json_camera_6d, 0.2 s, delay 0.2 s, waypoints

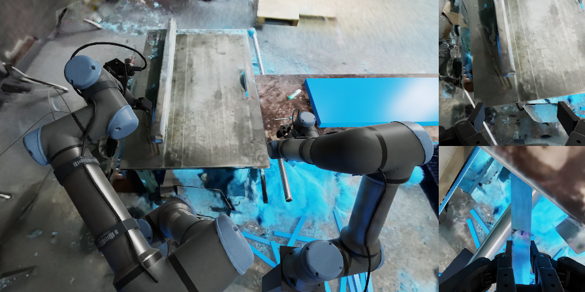R 353 63 1282, -2 56 82, 78 -51 37, 23. L -291 -127 856, 5 12 99, 100 8 -5, 88. Camera 1732, 2 -56 -83
{"right": {"position": [0.353, 0.063, 1.282], "rotation": [-0.629, -0.649, 0.429, 0.777, -0.510, 0.368], "gripper": 0.023}, "left": {"position": [-0.291, -0.127, 0.856], "rotation": [0.086, -0.990, 0.116, 0.995, 0.080, -0.055], "gripper": 0.088}}

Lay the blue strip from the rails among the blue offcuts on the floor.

{"right": {"position": [0.355, 0.062, 1.279], "rotation": [-0.629, -0.650, 0.428, 0.778, -0.510, 0.368], "gripper": 0.000}, "left": {"position": [-0.291, -0.127, 0.856], "rotation": [0.086, -0.990, 0.116, 0.995, 0.080, -0.055], "gripper": 0.088}}
